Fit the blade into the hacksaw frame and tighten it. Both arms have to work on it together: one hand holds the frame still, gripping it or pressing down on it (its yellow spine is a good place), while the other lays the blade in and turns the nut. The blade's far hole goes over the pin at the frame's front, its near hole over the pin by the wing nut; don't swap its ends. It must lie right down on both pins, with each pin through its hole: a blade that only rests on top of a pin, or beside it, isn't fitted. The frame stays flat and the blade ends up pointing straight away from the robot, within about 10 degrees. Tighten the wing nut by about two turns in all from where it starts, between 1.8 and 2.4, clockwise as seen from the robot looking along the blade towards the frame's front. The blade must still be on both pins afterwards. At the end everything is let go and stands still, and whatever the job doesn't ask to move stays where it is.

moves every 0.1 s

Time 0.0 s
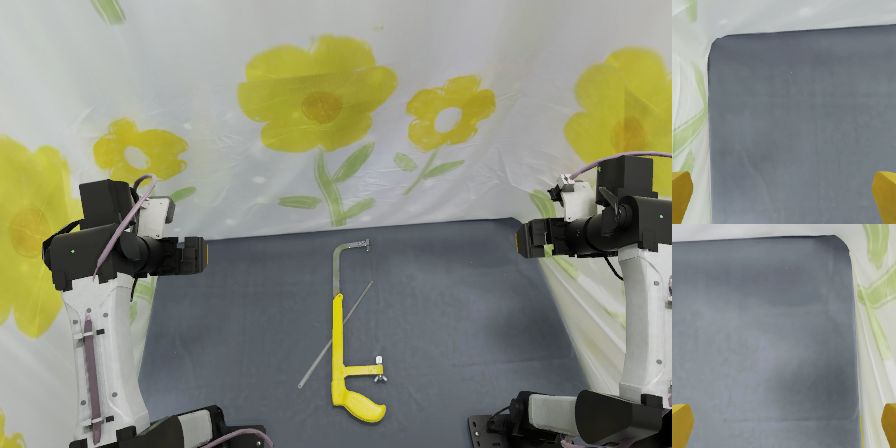C556 R592660347497589545600501503094 L417661344500586551600500501094

R492506500499502500500 L507506497501504499500
R483512501499504500500 L515512495501508499500
R474518502499507501491 L524517491503514498488
R470518501500510501491 L532516489506519497488
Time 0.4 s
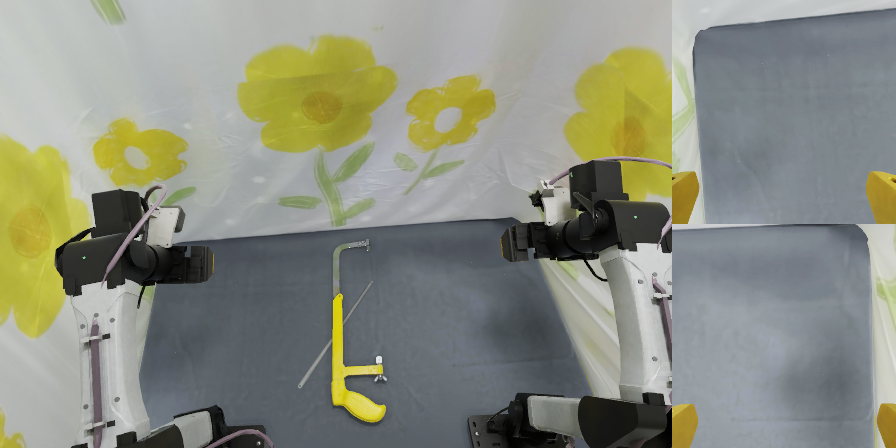C556 R585667348497591542600502504088 L421667342504587549600498494085

R475514499500511500500 L530513489506518497494
R476514500500513500494 L532514490506519497491
R475516502501514500494 L534517491506520496492
R477515502501513501500 L531515491505519496500
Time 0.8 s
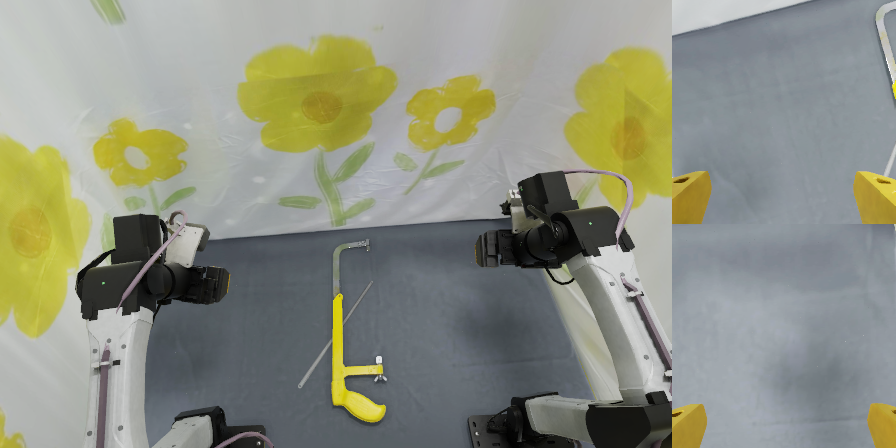C556 R575674348500592539600501498080 L430674339516585550597495477074

R476516502500514501494 L532515490505519496492
R474517504500514501494 L534516490506520496492
R475518505500513500500 L531515490506519497500
R475521505499514500493 L531515489506519496491
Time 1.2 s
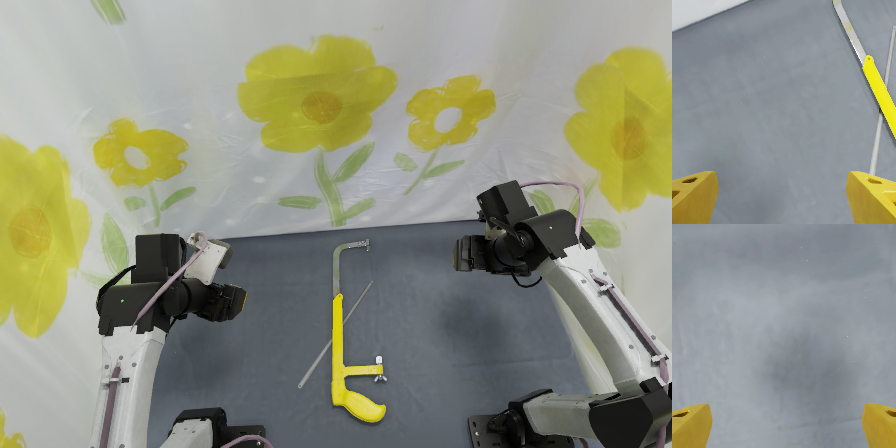C556 R565680348503593536599501489073 L439681335528583549591493460064

R473521505500514500494 L533517489506520496491
R475519505500513500500 L530515489505519496500
R475520504500513500494 L531516489505519496492
R472521505500513500494 L533517489506520496492
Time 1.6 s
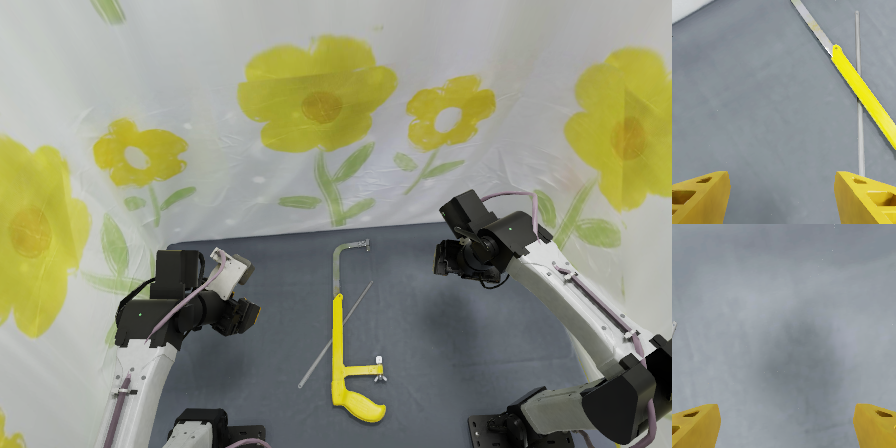C556 R556687349506594533598501481065 L448688332539580546582492444052

R474519505500512501500 L531515488505518496500
R473521505500512501493 L530516488505518495492
R471521505501512501494 L532517488505519495492
R473519504500511500500 L529516488504518496500
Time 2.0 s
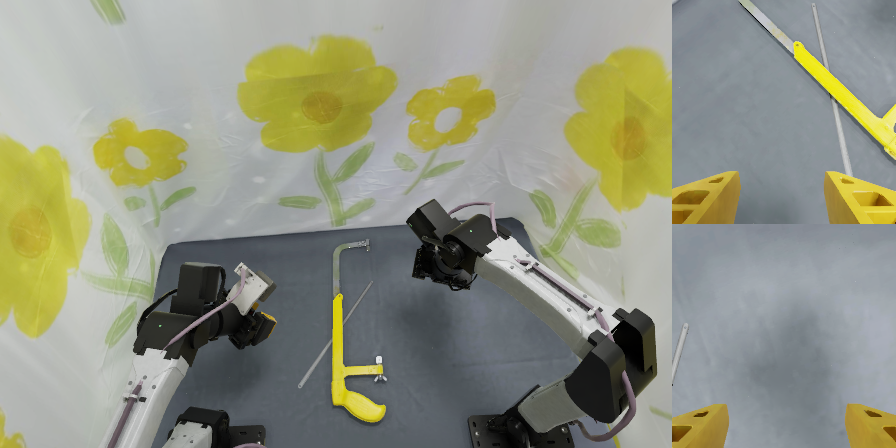C556 R546695349509595530596500473057 L457696329549577541571492430043

R472520504500512500494 L530516487504519496491
R469518507501512501494 L532517487505519495491
R469513509503511502500 L529515487505518495500
R466512511504511503494 L529516486504518495492
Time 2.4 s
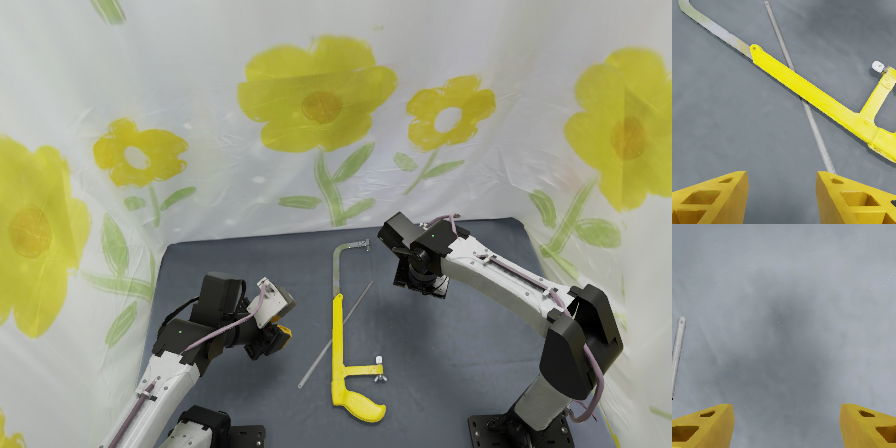C556 R538704349513596524594496465050 L466703326558574534557492418032

R464512511504511503494 L531517486505519495492
R466510510503510503500 L528516486503518496500
R465512509503511502493 L528519485502518496492
R462513510503511503493 L531521486503519496492
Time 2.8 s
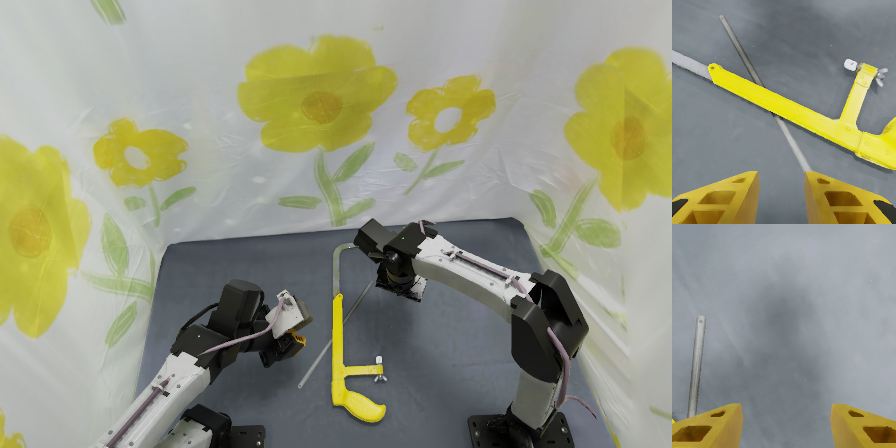C556 R528711350515597522591496458042 L475709323566570526541495409021

R465513509503510503500 L528519485502518496500
R466515508502510502494 L527521483501518496491
R465513508502510503494 L527519485503518496491
R465513507502509503500 L526518484502518496500
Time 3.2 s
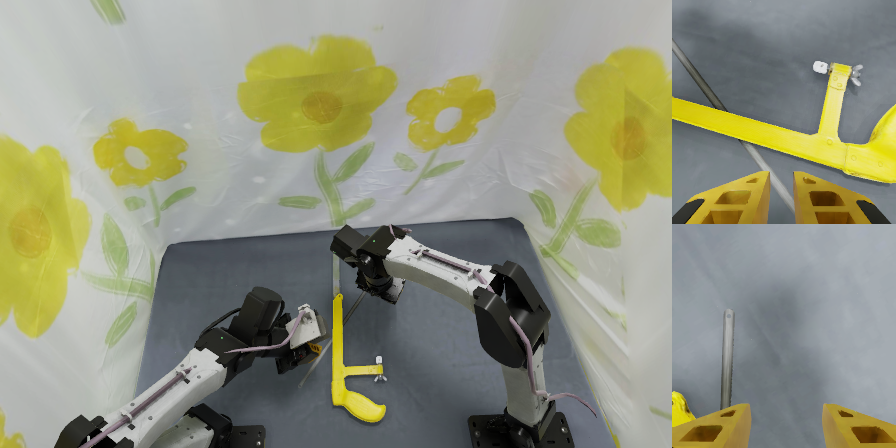C556 R518718352516597520587496451035 L484716319572568516525496403011

R475508504502507503500 L517512487501513497500
R479505504501507503494 L514508489501511497500
R479504504501506503494 L514507490502511497500
R478505504501505502500 L515508490501511497500
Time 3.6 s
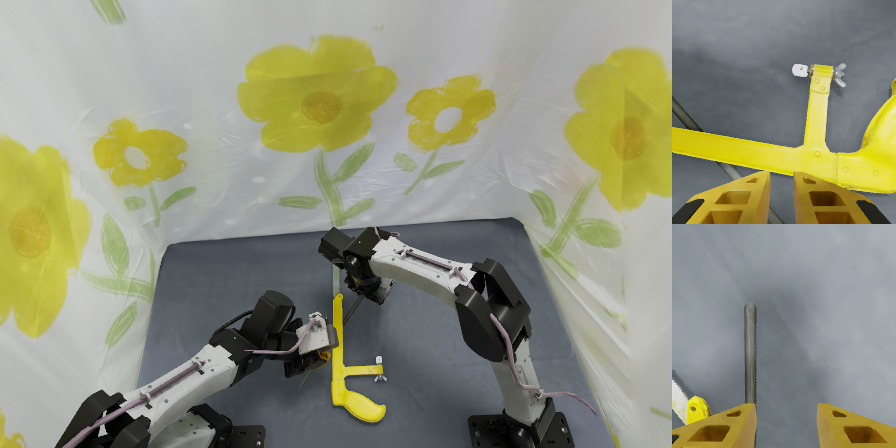C556 R513721353516597519584496446029 L488720317574567509515497401011

R481506501500504502500 L512508490501510498500
R483504501501504502500 L511505491501508498500
R484502502501503502500 L510504492501508497500
R484502502501503502500 L509504493501507497500
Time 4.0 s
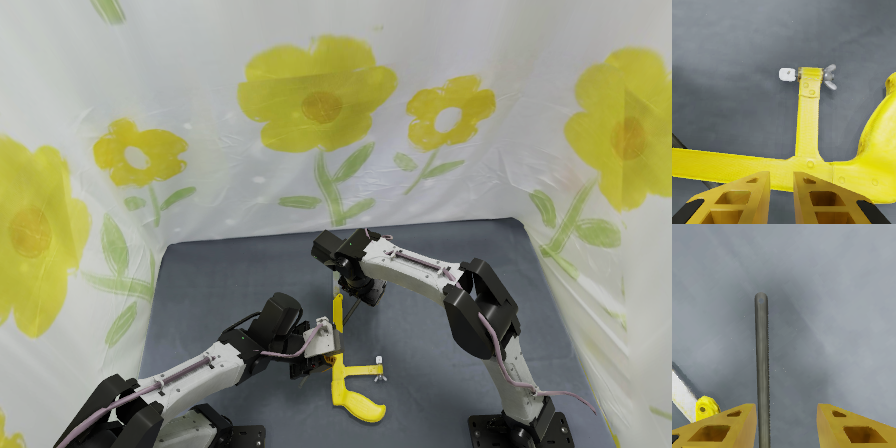C556 R509723353517597518582496444029 L491722316575566505509498400011

R485503501501503502500 L508504493501507498500
R486503501501503501500 L508504492501507498500
R488501501 L507502493501506497500
R489500501 L505500494500505498500
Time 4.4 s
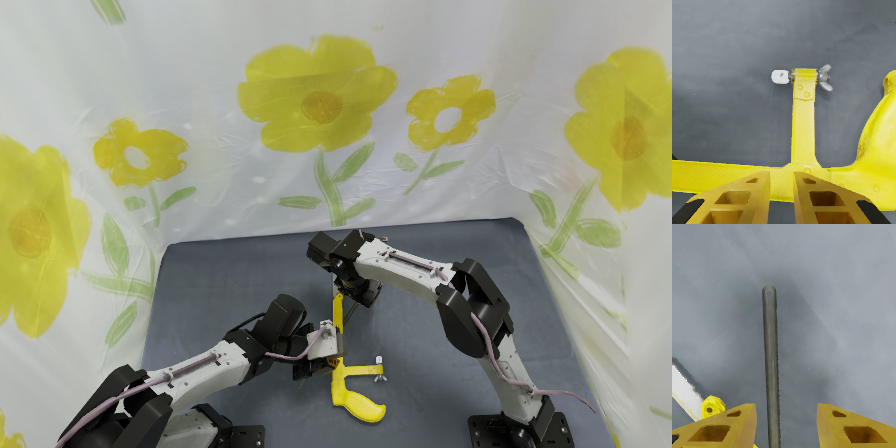C556 R507725353517597517581496442029 L493724315576565503506498400011

R491498501 L504499495500504498500
R492498501 L504498495500504498500
R492498501 L503498496500504498500
R492498501 L503498496501504498500
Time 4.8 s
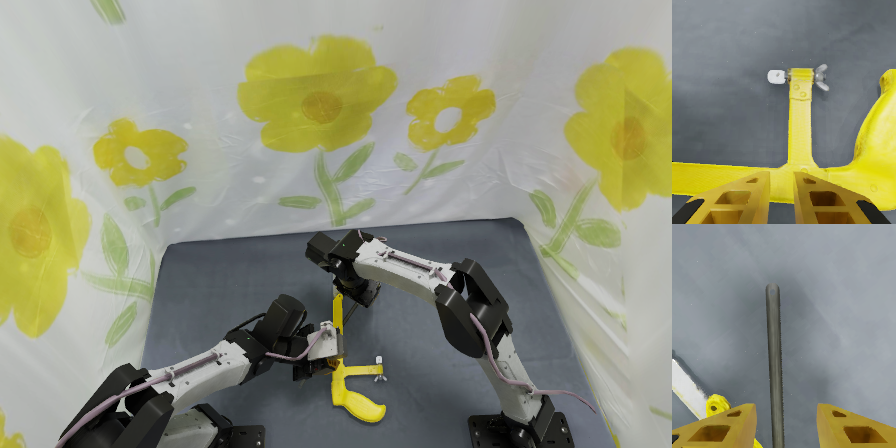C556 R506725353517597517581497442029 L493724314576565502504498400011

R494499501 L503498497501503498500
R497499501 L502498498
hold
hold
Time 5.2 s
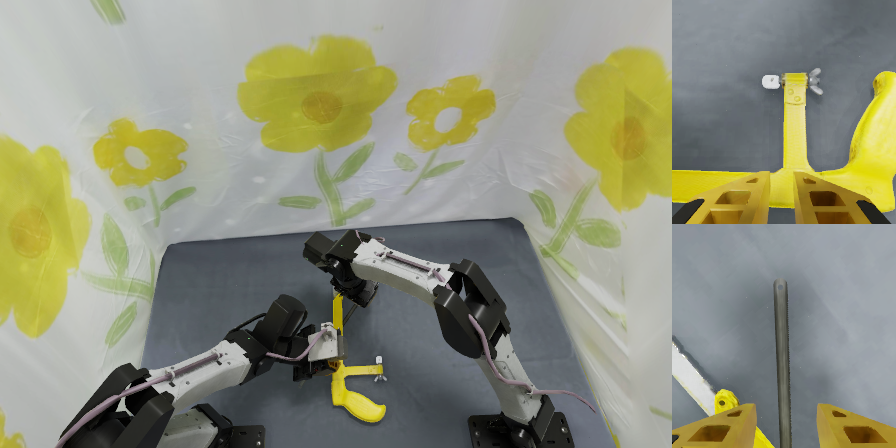C556 R505724354516597518581497441029 L494724314577564500502498400011

hold
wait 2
R501504501495499504500 L507507499
R501509501490499507500 L514513498
R501512499485498510500 L517520497498499502500
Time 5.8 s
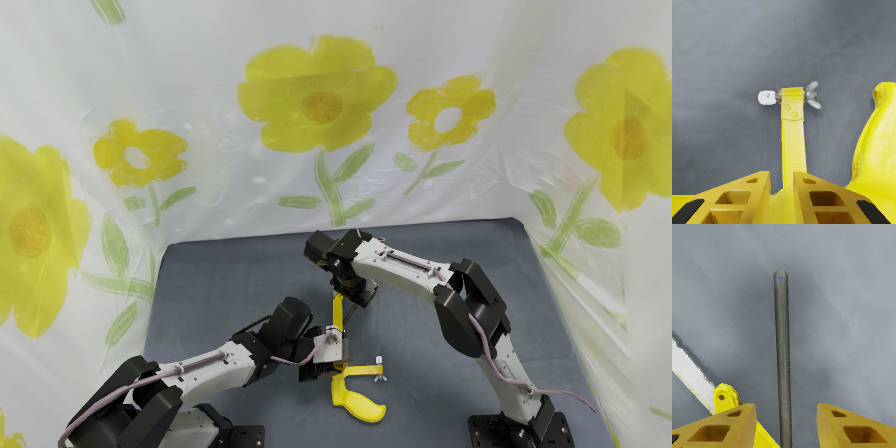C556 R505725353513598513581497441029 L498725313579561499498501400011

R502515500482498511500 L515524498496497504500
R501518499485497510500 L509526501497495504500
R498520498489497508500 L504528502497495504500
R497514497493496506500 L498522502497495504500
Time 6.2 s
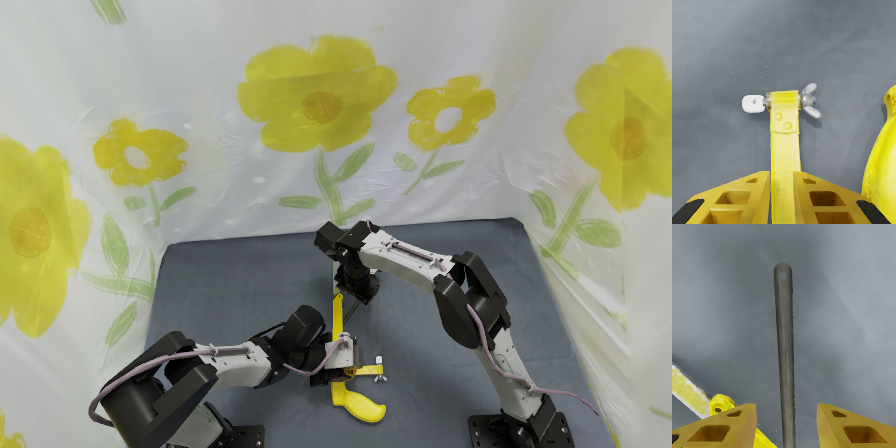C556 R505729354504600502581498441029 L502732312578562498498500400011

R501516495494497503500 L493520501497495504500
R504519496496498501500 L491516502499496502500
R506520497496499500500 L490517502499496502500
R507517497496499500500 L490515500498497504500
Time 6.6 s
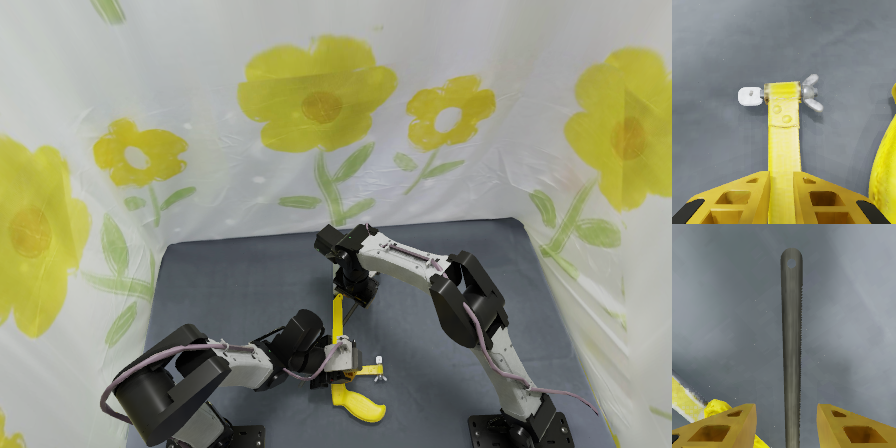C556 R504732353502600500582498442029 L502734312580560499498501400011

R507512498497499500500 L487518499497497505500
R507508499 L486520499496496506500
R507507499 L484523498496496506500
R507507499 L482526498496496507500
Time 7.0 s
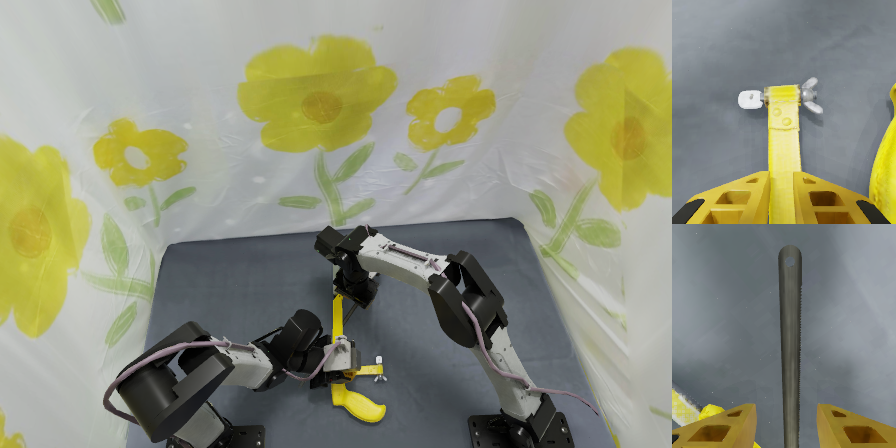C556 R504734353502600499582498442029 L503734312582557498497501400010

R507507499 L481528497496496508500
R505504499 L480529496496496510500
R502501500 L480529497496495511500
L480529497497495512500
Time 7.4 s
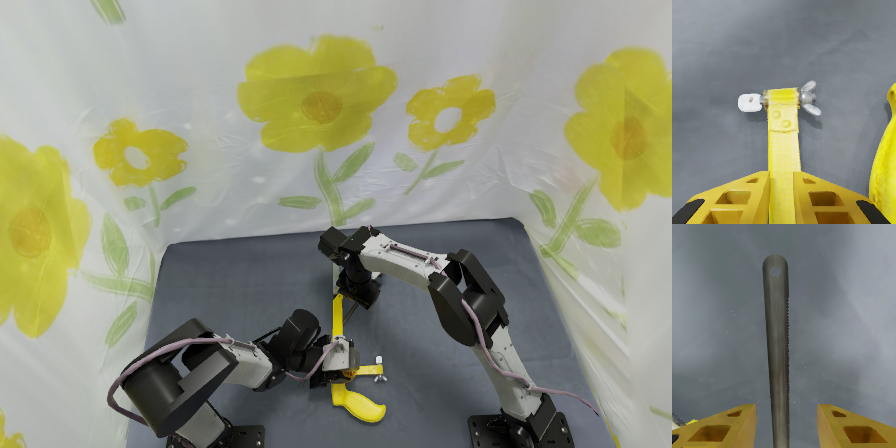C556 R505735353503600498582496443029 L503734312583555497496501400010

L480529497497495512500
L480529497497495512500
L480529497497495512500
L480529497497495512500
L480529497497495512500
L480529497497495512500
R500501500 L480529497497495512500
R500503500 L480529497497495512500
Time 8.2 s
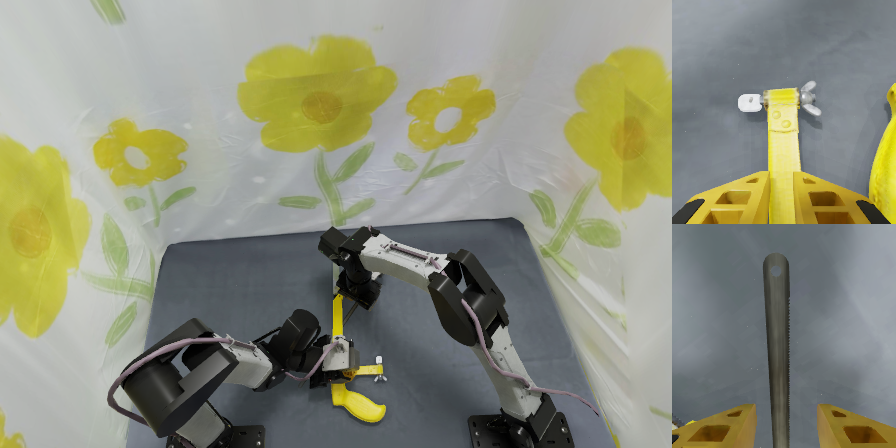C556 R505735353502600497582497443029 L503734312583555497496501400010

R500504500 L480529497497495512500
R500504500 L480529497497495512500
R500505500 L481529497497495512500
R501506499 L480529497497495512500
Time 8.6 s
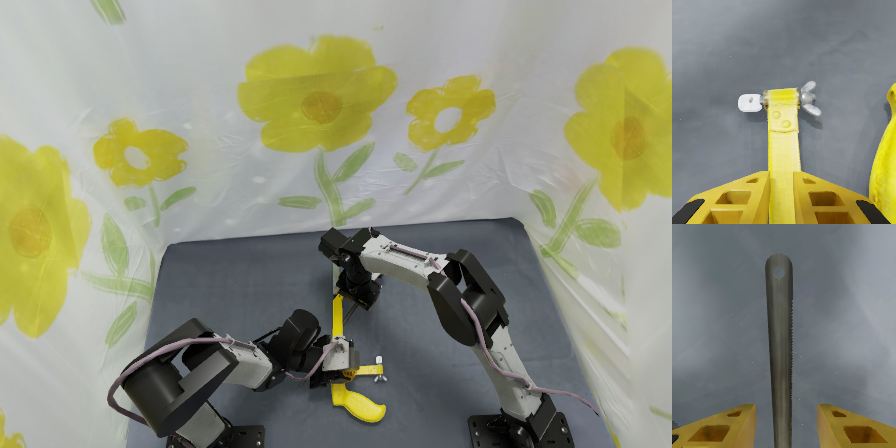C556 R505736353502600498582497443029 L503734312584555498496501400010

R501505499 L480529497497495512500
R501504499 L480529497497495512500
R500503500 L480529497497495512500
R500503500 L480529497497495512500
R500503500 L480529497497495512500
R500503499 L480529497497495512500
R500503500 L480529497497495512500
R500503500 L480529497497495512500
R500502500 L480529497497495512500
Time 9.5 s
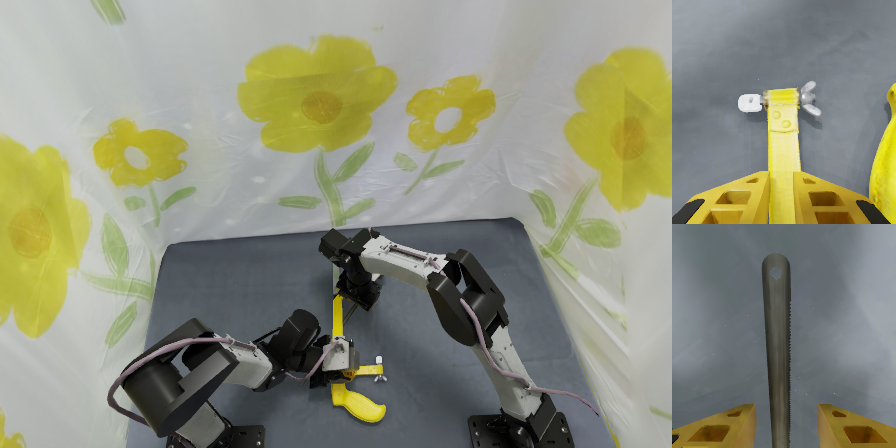C556 R505737353502600498582497443029 L503734312584555498496501400010

R500502500500500499471 L480529497497495512500
R500502500500500500471 L481529497497495512500
R501502499500500499492 L481529497497495512500
R501502499500500499492 L480529497496495512500
R501502499500500499492 L480529497496495512500
R501500499 L480529497497495512500
R501497499 L481528497497495512500
R502497502 L481529497497495512500
R503496505 L481528498497495512500
R508496512 L480529497497495512500
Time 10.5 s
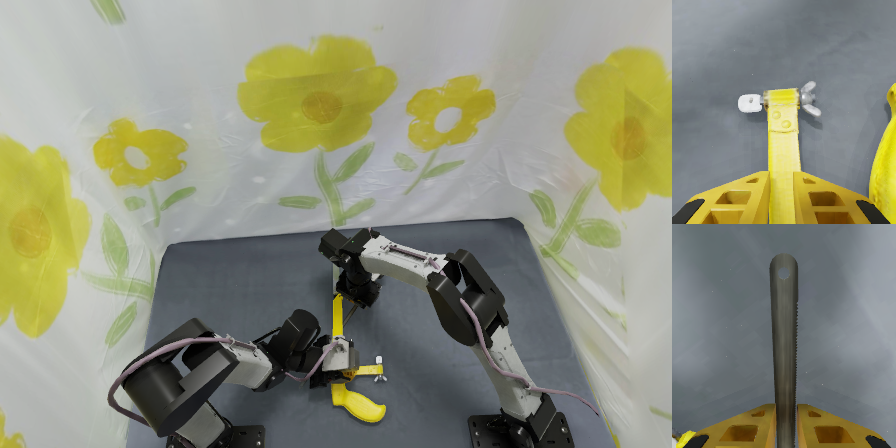C556 R505737353502600498582497443009 L503734312584555498496501400010

R512496519 L481528498497495512500
R519496530 L481528497497495512500
R523496536 L481528498497495512500
R518496528 L481528498497495512500
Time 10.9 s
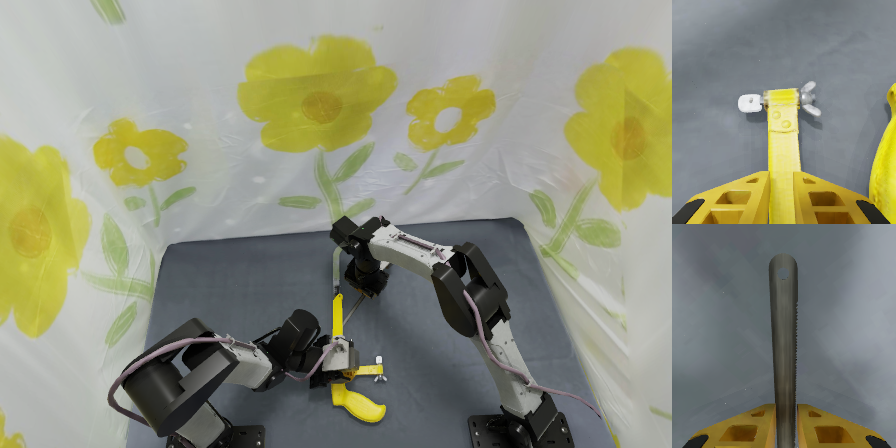C556 R511737361501600497581497441009 L503734312584555498496501400010

R519496528502496499492 L481528498497495512500
R521496530502496499492 L481528498497495512500
R516496525502496499492 L481528498497495512500
R523496527502495499492 L481528497497495512500
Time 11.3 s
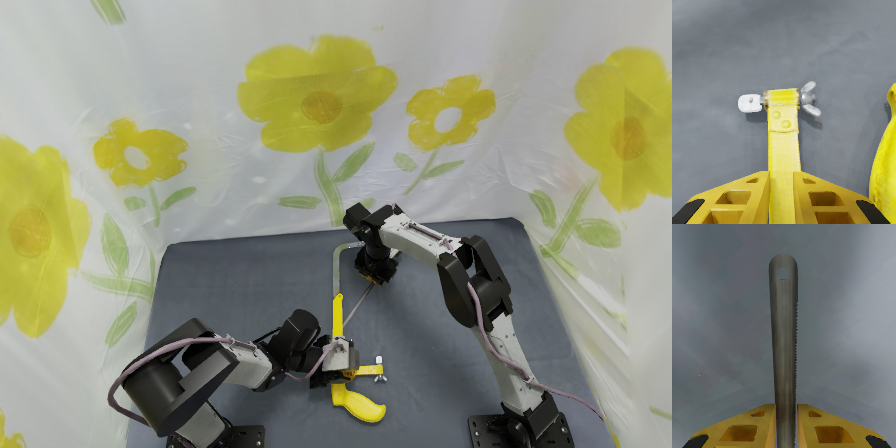C556 R517737369501600497582498442009 L503734312584555498496501400010

R527496527502493499492 L481528498497495512500
R522496521502493499492 L481528498497495512500
R526495523502493499492 L481528498497495512500
R529495525502491498492 L481528497497495512500
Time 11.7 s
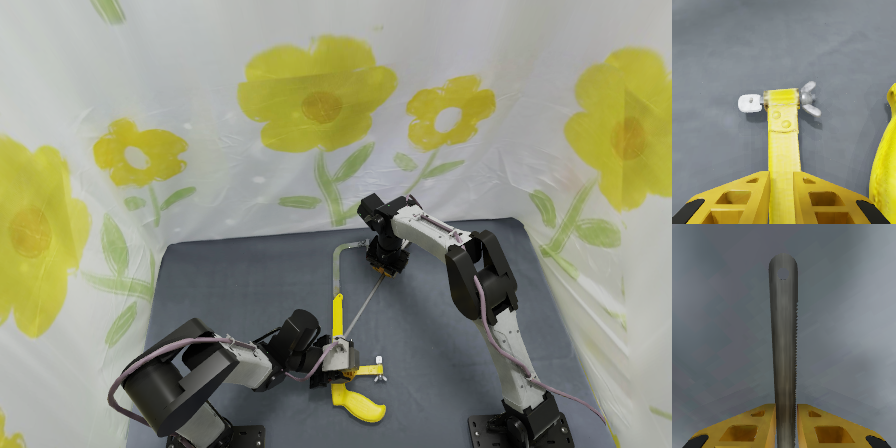C556 R525737375500600497584498446009 L503734312584555498496501400010

R522495521502493499492 L481528498497495512500
R519490517501488499492 L481528498497495512500
R514485513501483499492 L481528498497495512500
R509480510500478501492 L481528498497495512500
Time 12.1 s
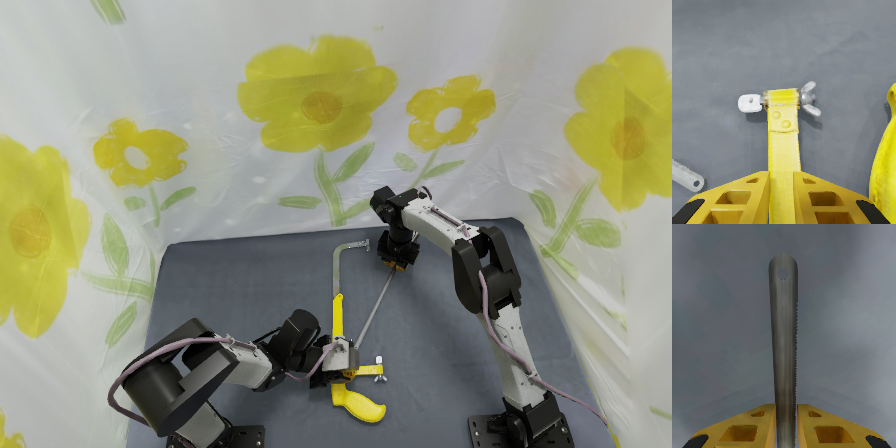C556 R532736378502600494589496455009 L503734312584555498496501400010

R505476510501476502492 L481528498497495512500
R493478505501475503492 L481528498497495512500
R482482500500474503492 L481528498497495512500
R474488494499475503492 L481528498497495512500
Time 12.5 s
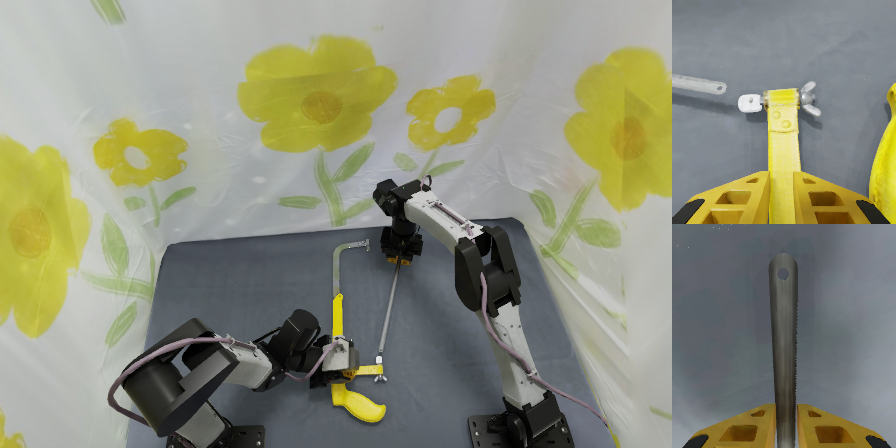C556 R532732379503600492597495476009 L503734312584555498496501400010

R469491491499476503492 L481528498497495512500
R469491490500479504492 L481528498497495512500
R473491494501485504492 L481528498497495512500
R477491498501490504492 L481528498497495512500
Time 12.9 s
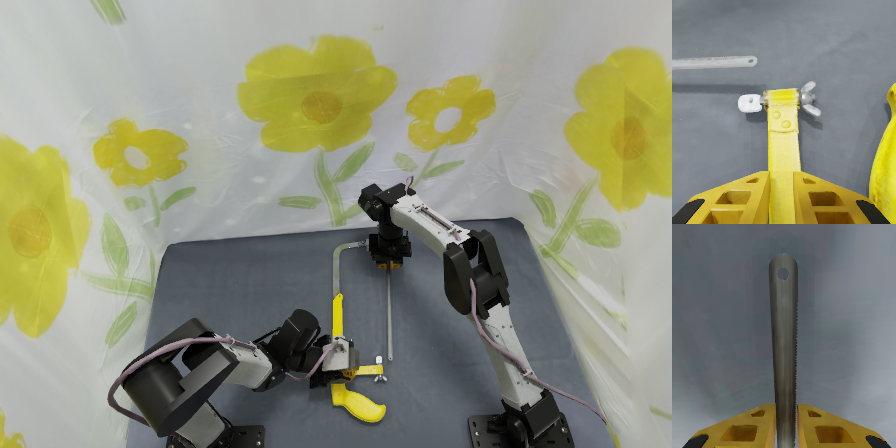C556 R525733376504600491600495494009 L503734312584555498496501400010

R480491500501494503492 L481528498497495512500
R481492499501495503492 L481528498497495512500
R481491499501495503492 L481528498497495512500
R481491499501496503492 L481528498497495512500
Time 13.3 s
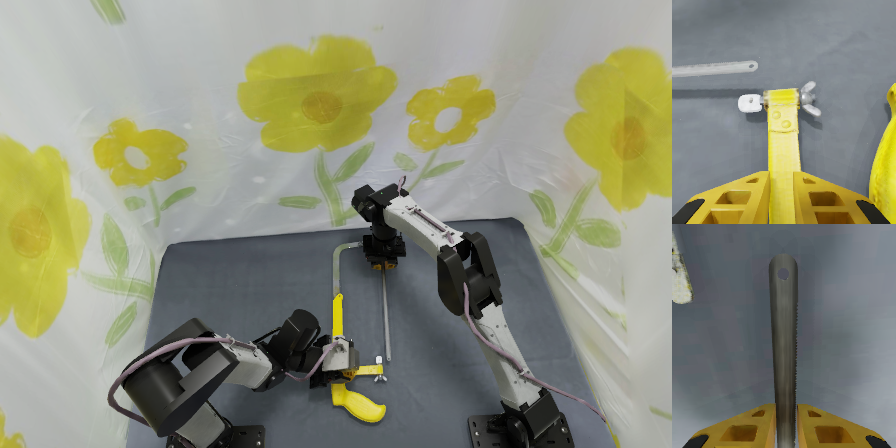C556 R522734376505599491600495498009 L503734312584555498496501400010

R481491499501496503492 L481528497497495512500
R483491499501496503492 L481528498497495512500
R486491499501497503492 L481528498497495512500
R489490499502497504492 L481528498497495512500
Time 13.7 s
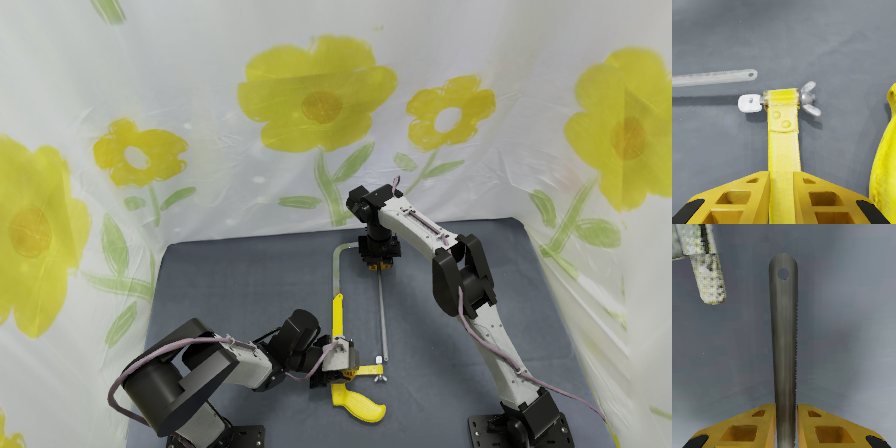C556 R520734376505599490600495500009 L503734312584555498496501400010

R490489499501498504492 L481528498497495512500
R492489498501498503492 L481528498497495512500
R492489498501498503492 L481528498497495512500
R492489500502498503492 L481528498497495512500
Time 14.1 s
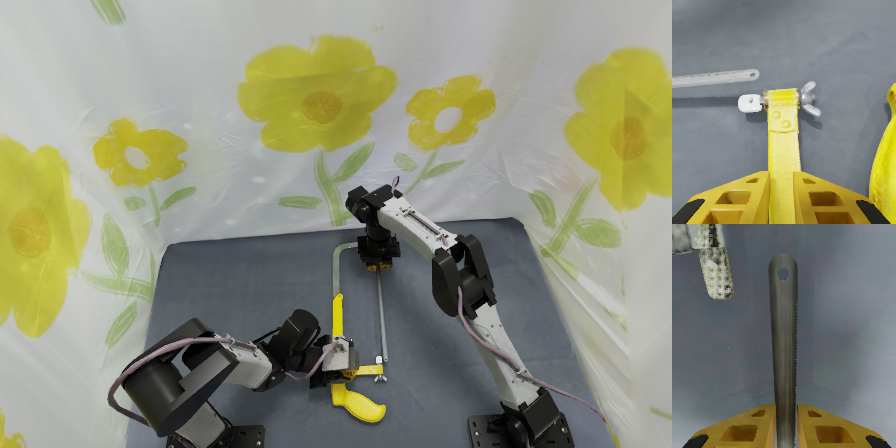C556 R519734376504599490600496500009 L503734312584555498496501400010

R493489501502499503492 L481528498497495512500
R496490502502499502492 L481528498497495512500
R498490503 L481528498497495512500
R499492502 L481528498497495512500
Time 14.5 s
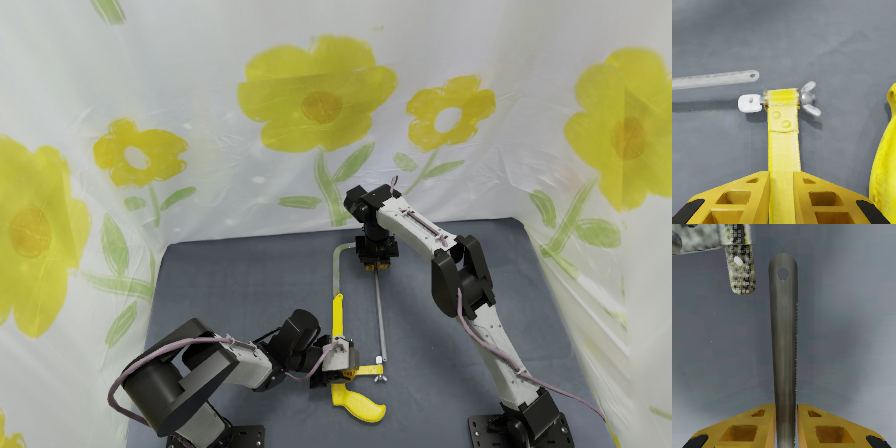C556 R518734376503600491600497502009 L503734312584555498496501400010

R500493501 L481528497497495512500
R500494500 L481528498497495512500
R500494500 L481528498497495512500
R500495500 L481528498497495512500
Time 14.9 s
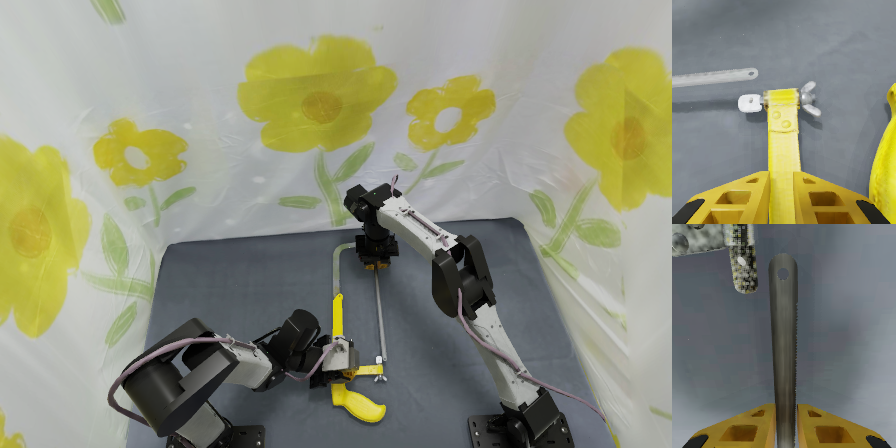C556 R518733376502600491600498502009 L503734312584555498496501400010

R500497501 L481528498497495512500
L481528498497495512500
L481528498497495512500
L481528498497495512500
R497502501 L481528498497495512500
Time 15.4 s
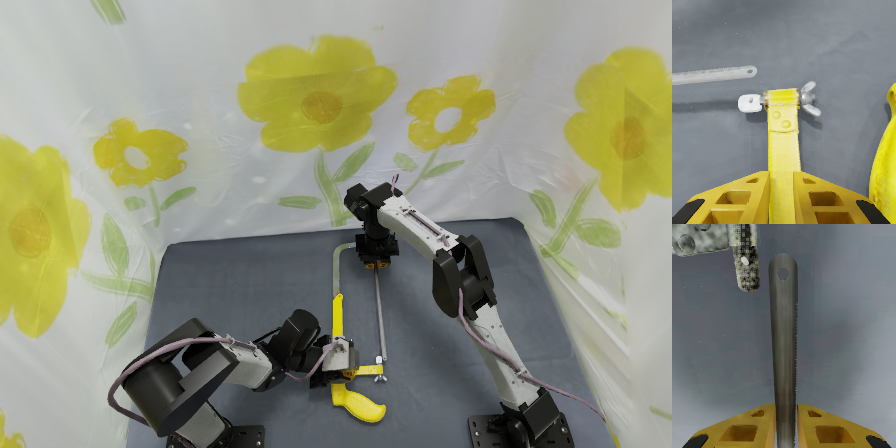C556 R517732376502600492600498502009 L503734312584555498496501400010

R495503501 L481528498497495512500
R493506501 L481528498497495512500
R493512499498499499492 L481528498497495512500
R493517499497499498492 L481528498497495512500
